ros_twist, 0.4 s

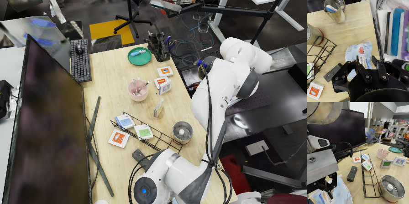R 544 484 140, -27 5 -96, 21 98 -1, 51. Camera 626 513 991, -14 -50 -86, -96 27 0

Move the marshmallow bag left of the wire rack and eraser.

finished: true
